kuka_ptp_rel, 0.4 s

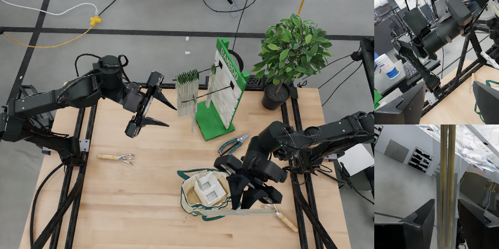R joints 14 77 63 29 -53 -19, -221 -120 421, -91 38 15, 40 77 50, 21. L joints 17 75 79 -16 39 36, 12 56 418, -38 -91 -15, -79 40 -47, 45. Camera -292 1 1032, 42 1 -91, 3 -100 0

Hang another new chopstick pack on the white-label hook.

R: PTP_REL {A1 -2.17, A2 5.23, A3 2.29, A4 12.92, A5 -8.39, A6 -24.55}
R: GRIP(10.0)
L: PTP_REL {A1 -7.26, A2 7.83, A3 8.57, A4 7.73, A5 14.75, A6 12.07}
L: GRIP(46.2)
